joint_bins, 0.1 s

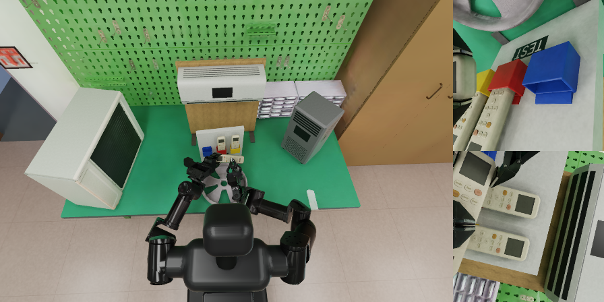R joints -40 -29 83 -88 -32 -11 -62, 558 -36 209, 99 12 12, 9 -97 24, 0. L joints -17 17 -26 -99 126 -3 47, 581 45 199, 70 -52 -49, 53 -8 84, 46. Camera -94 -1 1394, 52 0 -86, 0 -100 0

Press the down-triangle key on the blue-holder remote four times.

128 128 128 128 128 128 128 0 128 128 128 128 128 128 128 0
